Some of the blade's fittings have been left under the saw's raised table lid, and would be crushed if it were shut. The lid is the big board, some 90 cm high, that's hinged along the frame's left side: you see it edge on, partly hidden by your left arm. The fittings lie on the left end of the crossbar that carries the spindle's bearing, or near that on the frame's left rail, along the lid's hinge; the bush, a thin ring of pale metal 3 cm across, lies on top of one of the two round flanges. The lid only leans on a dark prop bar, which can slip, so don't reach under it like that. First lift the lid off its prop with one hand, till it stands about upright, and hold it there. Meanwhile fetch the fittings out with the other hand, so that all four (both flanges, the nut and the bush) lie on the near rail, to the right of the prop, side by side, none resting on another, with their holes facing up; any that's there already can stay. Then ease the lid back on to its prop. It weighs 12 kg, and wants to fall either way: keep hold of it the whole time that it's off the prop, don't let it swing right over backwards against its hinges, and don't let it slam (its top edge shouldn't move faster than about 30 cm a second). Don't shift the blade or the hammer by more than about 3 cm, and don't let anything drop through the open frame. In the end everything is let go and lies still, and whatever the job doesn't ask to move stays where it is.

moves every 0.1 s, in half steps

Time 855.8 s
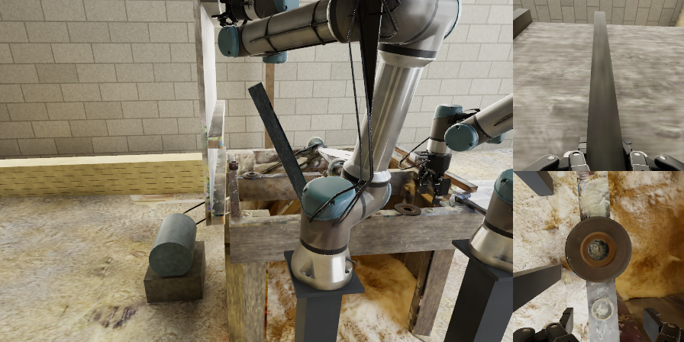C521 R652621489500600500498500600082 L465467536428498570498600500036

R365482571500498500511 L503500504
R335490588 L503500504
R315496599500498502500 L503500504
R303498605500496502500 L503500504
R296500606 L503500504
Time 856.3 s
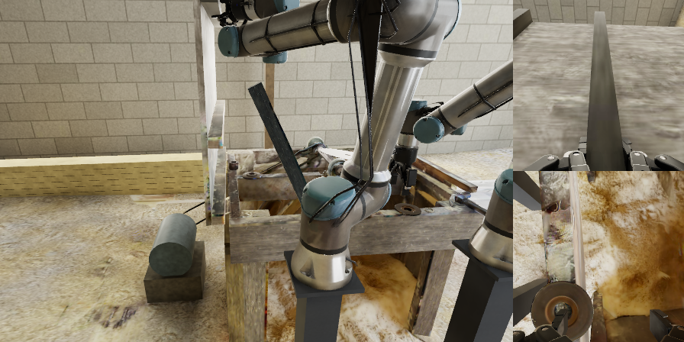C521 R628619502500600500497500600087 L465467536428498570498600500036

R292502608 L503500504
R292502608 L503500504
R292502608500496500500 L503500504
R292504606 L503500504
R292504606 L503500504
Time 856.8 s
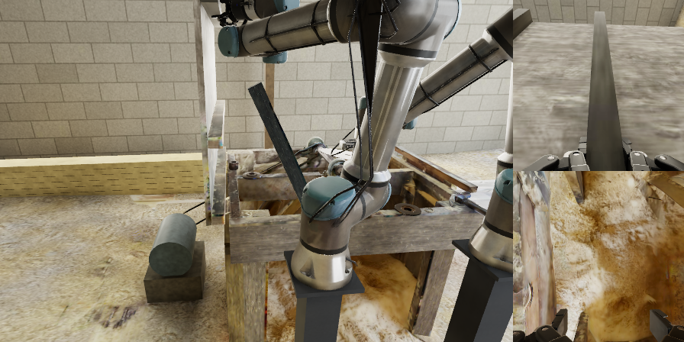C521 R597619519500600500495500600087 L465467536428498570498600500036

R292504606 L503500504
R292502606500496500500 L503500504
R294502608 L503500504
R294502608 L503500504
R294502608 L503500504
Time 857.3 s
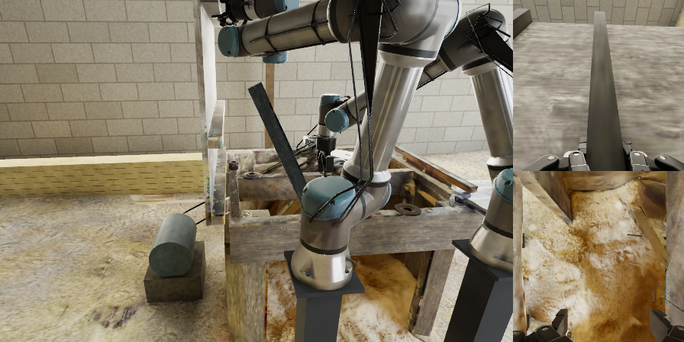C521 R566619535500600500493500600087 L465467536428498570498600500036

R294502606500496500500 L503500504
R294504606 L503500504
R294504606 L503500504
R294504606 L503500504
R296504606500498500500 L503500504
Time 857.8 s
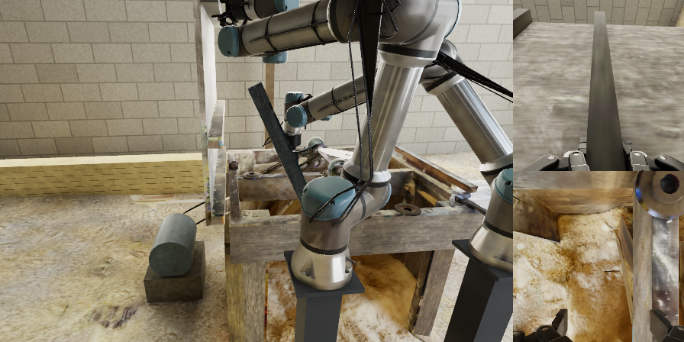C521 R535619552500600500492500600087 L465467536428498570498600500036

R297504603 L503500504
R316504595500496500500 L503500504
R335504584 L503500504
R374504564 L503500504
R406504547 L503500504
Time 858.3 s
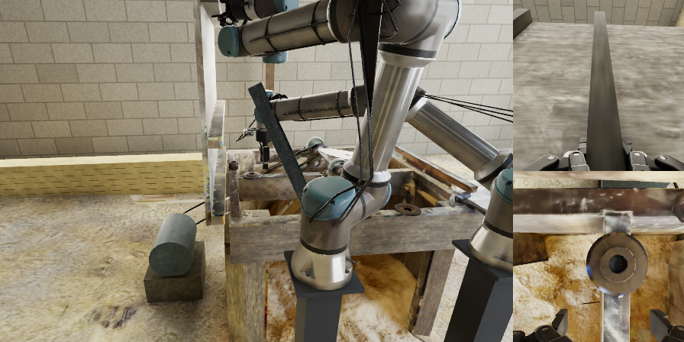C521 R509619566500600500491500600087 L465467536428498570498600500036

R439504527 L503500504
R462504516 L503500504
R479504507 L503500504
R488504504 L503500504
R494504501 L503500504
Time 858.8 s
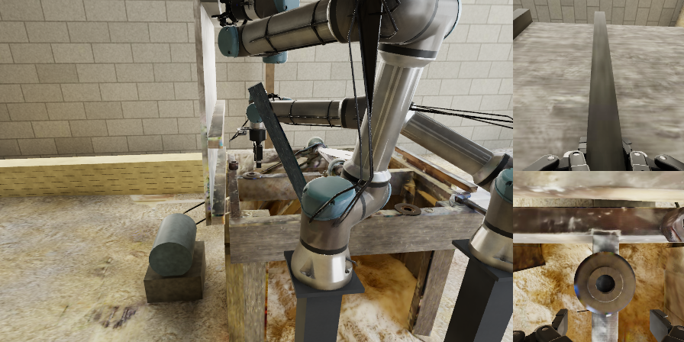C521 R503619569500600500490500600087 L465467536428498570498600500036

R496504501 L503500504
R498504498 L503500504
L503500504
L503500504
L503500504
L503500504
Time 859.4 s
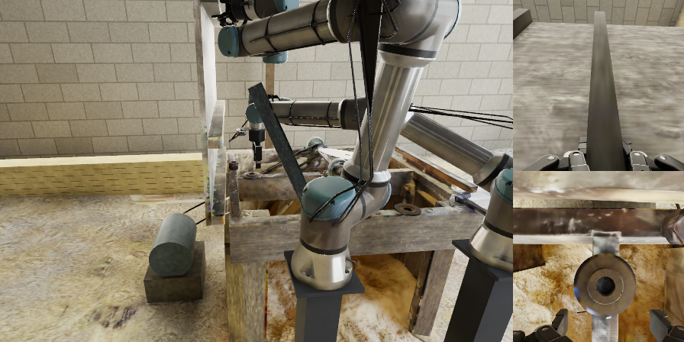C521 R503619569500600500490500599087 L465467536428498570498600500036

L503500504
L503500504
L503500504
R498496502 L503500504
R498494502 L503500504
R498494502 L503500504
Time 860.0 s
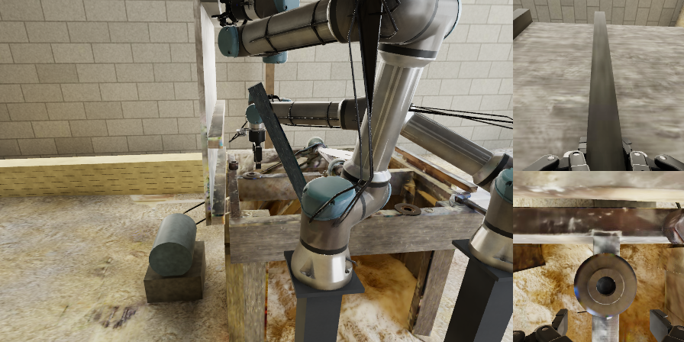C521 R503619569500600500490500600087 L465467536428498570498600500036

R500496502 L503500504
L503500504
L503500504
L503500504
R502512500 L503500504
R502520500 L503500504
R502546498 L503500504
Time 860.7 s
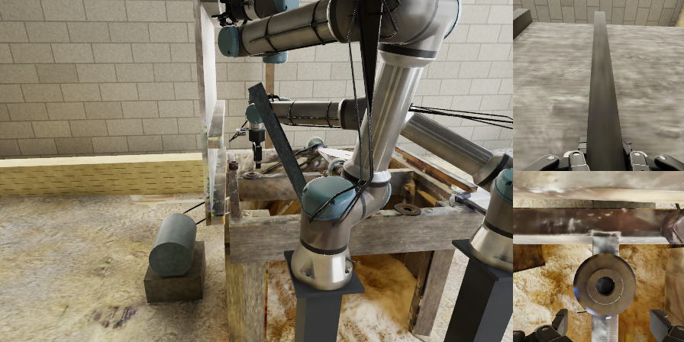C521 R503620569500600500490500600087 L465467536428498570498600500036

R504566497 L503500504
R504576497 L503500504
R504578497 L503500504
R504566497 L503500504
R502556498 L503500504
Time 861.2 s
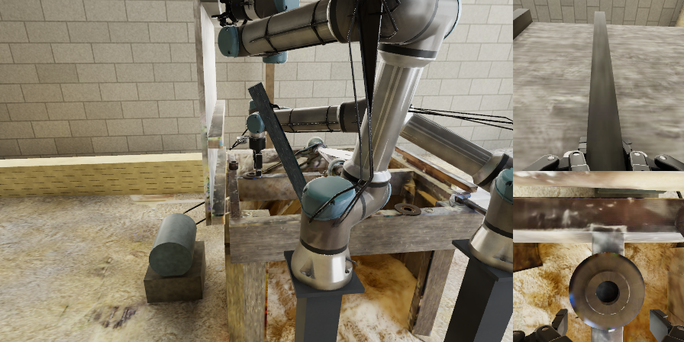C521 R503629569500600500490500600087 L465467536428498570498600500036

R502540498 L503500504
R502530498 L503500504
R502520498 L503500504
R502514498 L503500504
R500510498 L503500504
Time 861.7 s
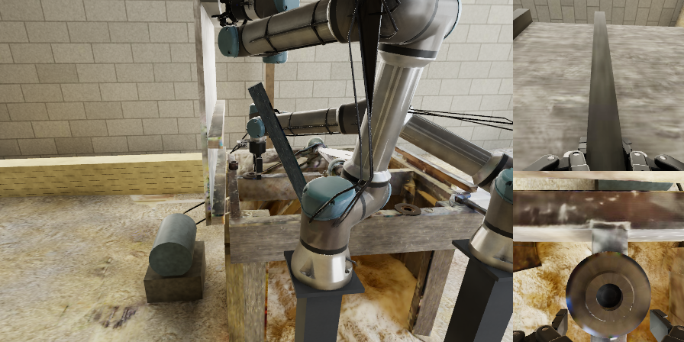C521 R503632568500600500490500600087 L465467536428498570498600500036

R500508500 L503500504
R500506500 L503500504
L503500504
L503500504
L503500504
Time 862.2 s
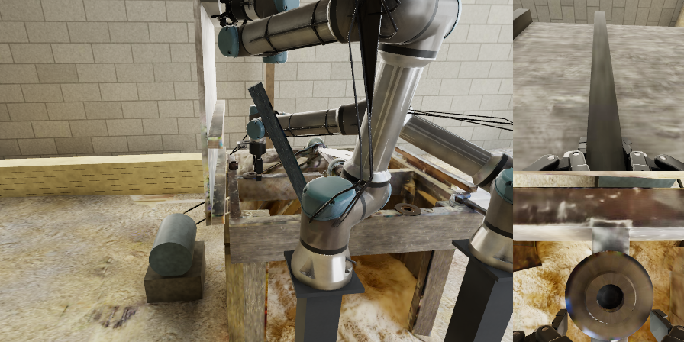C521 R503634568500600500490500600087 L465467536428498570498600500036

L503500504
L503500504
R500498500500500500460 L503500504
R500498500500500500460 L503500504
R500498500500500500460 L503500504
L503500504
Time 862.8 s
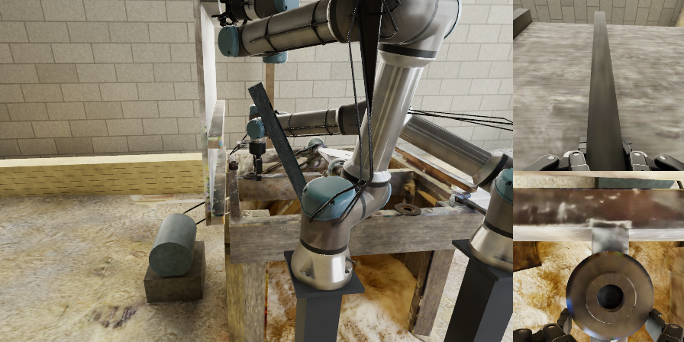C521 R503633568500600500490500600080 L465467536428498570498600500036

R500498500500500500460 L503500504
R500498500502500500460 L503500504
R500498500502500500460 L503500504
L503500504
L503500504
